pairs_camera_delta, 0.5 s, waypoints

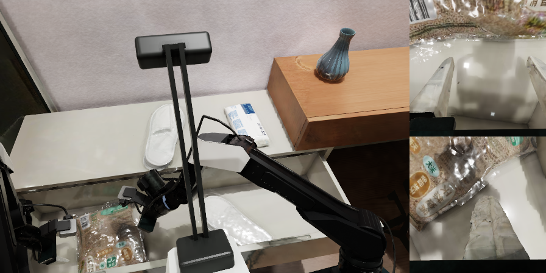R -202 255 845, -57 43 70, 20 -75 63, 0. L -434 344 811, 25 55 80, 35 72 -60, 76. Camera 987, 0 -64 -77

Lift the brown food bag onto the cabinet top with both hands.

R: position x=-22 y=+17 z=+45 rotation rx=+0.0 ry=+0.3 rz=+0.0 | L: position x=+1 y=+10 z=+11 rotation rx=-0.1 ry=+0.1 rz=+0.1 grip=-1
